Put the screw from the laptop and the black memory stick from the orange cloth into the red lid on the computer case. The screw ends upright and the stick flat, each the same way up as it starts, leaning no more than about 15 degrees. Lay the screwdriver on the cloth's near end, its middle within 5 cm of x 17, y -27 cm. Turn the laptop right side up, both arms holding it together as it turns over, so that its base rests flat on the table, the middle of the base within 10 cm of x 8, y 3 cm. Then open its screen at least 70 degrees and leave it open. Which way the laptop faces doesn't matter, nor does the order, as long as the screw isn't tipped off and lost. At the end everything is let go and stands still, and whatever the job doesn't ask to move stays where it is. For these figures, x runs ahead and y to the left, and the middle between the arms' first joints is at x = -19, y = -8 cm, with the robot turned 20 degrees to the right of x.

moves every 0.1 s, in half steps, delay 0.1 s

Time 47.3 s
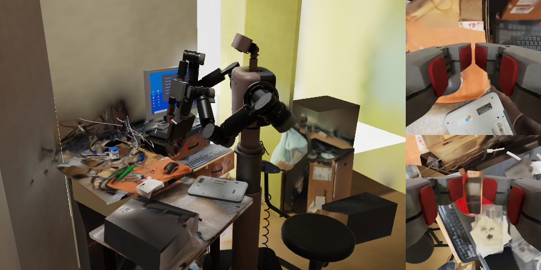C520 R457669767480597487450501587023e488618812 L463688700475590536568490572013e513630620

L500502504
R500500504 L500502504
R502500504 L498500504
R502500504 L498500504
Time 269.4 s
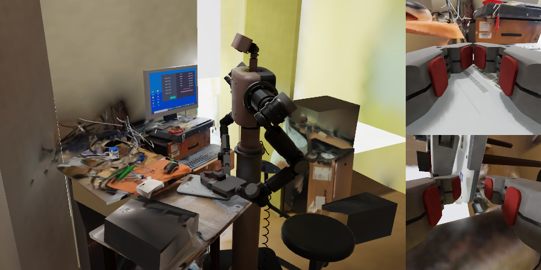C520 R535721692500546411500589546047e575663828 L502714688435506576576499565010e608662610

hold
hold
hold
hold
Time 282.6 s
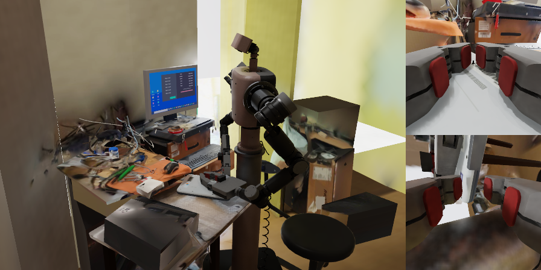C520 R535721692500546411500589546043e574663828 L502715688435506576576499565017e606663610

hold
hold
hold
hold
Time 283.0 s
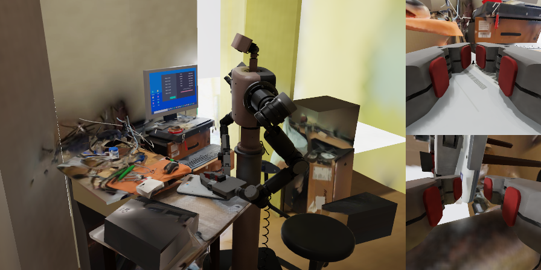C520 R535721692500546411500589546044e574663828 L502715688435506576576499565017e606663610

hold
hold
hold
hold
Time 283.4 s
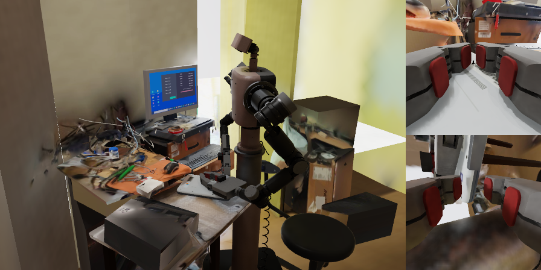C520 R535721692500546411500589546044e574663828 L502715688435506576576499565017e606663610

hold
hold
hold
hold
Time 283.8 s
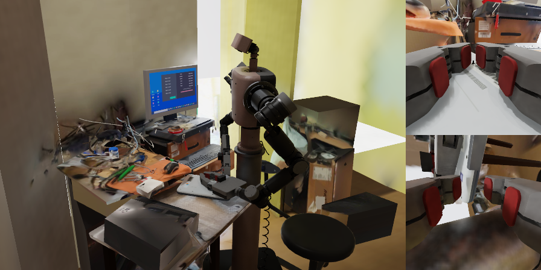C520 R535721692500546411500589546044e574663828 L502715688435506576576499565017e606663610

hold
hold
hold
hold
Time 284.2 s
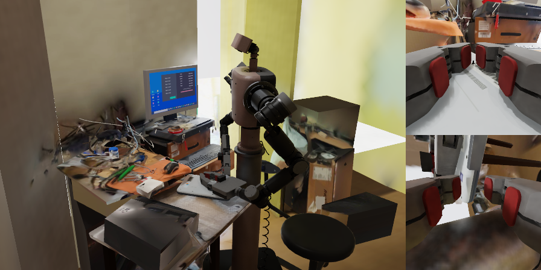C520 R535721692500546411500589546045e574663828 L502715688435506576576499565017e606663610

hold
hold
hold
hold
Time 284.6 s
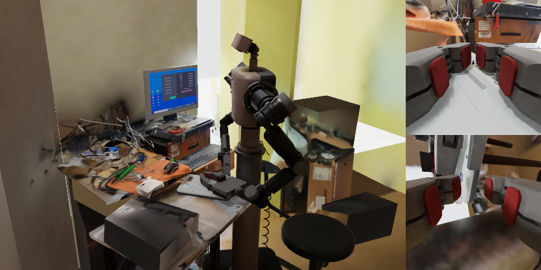C520 R535721692500546411500589546045e574663828 L502715688435506576576499565017e606663610

hold
hold
hold
hold
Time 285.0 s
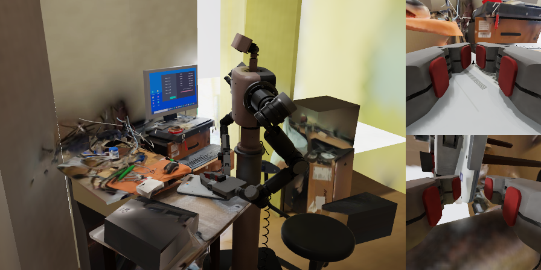C520 R535721692500546411500589546047e574663828 L502715688435506576576499565017e606663610

hold
hold
hold
hold
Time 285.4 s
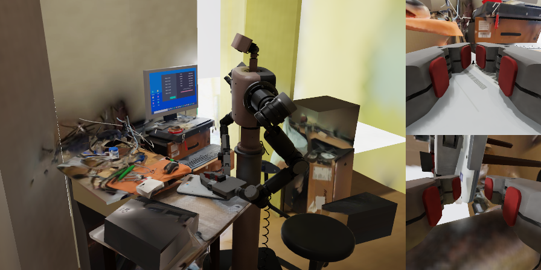C520 R535721692500546411500589546047e574663828 L502715688435506576576499565017e606663610

hold
hold
hold
hold
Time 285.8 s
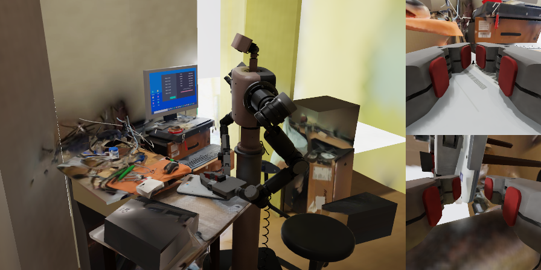C520 R535721692500546411500589546046e574663828 L502715688435506576576499565017e606663610

hold
hold
hold
hold
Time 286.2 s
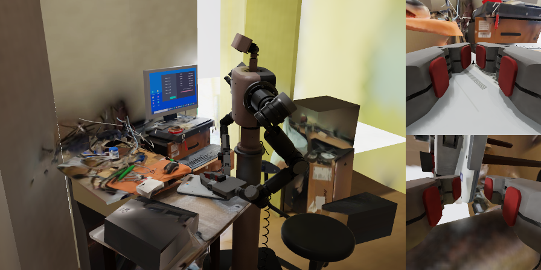C520 R535721692500546411500589546046e574663828 L502715688435506576576499565017e606663610

hold
hold
hold
hold
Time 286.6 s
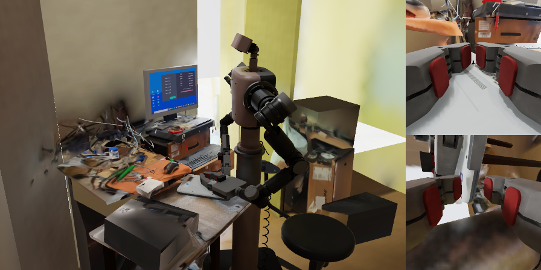C520 R535721692500546411500589546046e574663828 L502715688435506576576499565017e606663610

hold
hold
hold
hold
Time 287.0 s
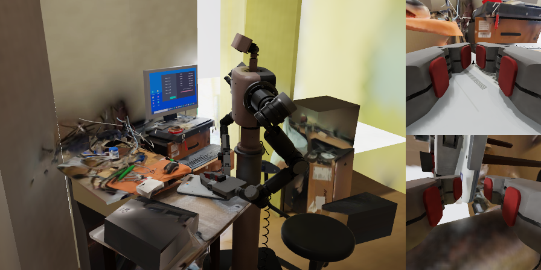C520 R535721692500546411500589546045e574663828 L502715688435506576576499565017e606663610

hold
hold
hold
hold
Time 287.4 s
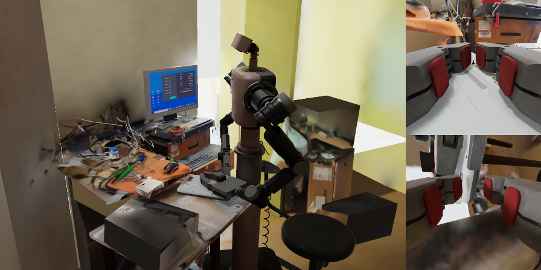C520 R535721692500546411500589546045e574663828 L502715688435506576576499565017e606663610

hold
hold
hold
hold
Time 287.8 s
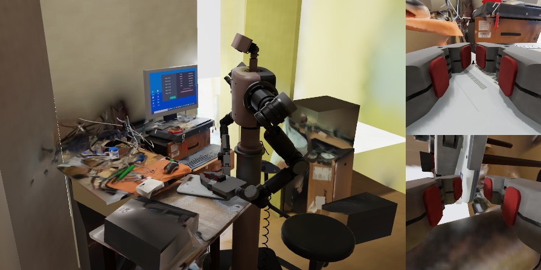C520 R535721692500546411500589546043e574663828 L502715688435506576576499565017e606663610

hold
hold
hold
hold
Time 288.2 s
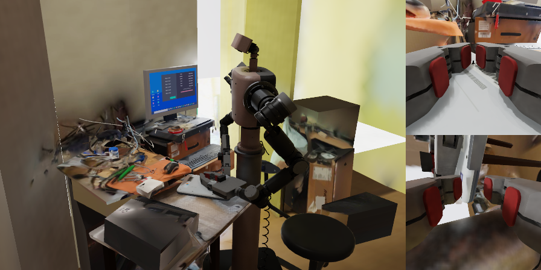C520 R535721692500546411500589546044e574663828 L502715688435506576576499565017e606663610

hold
hold
hold
hold
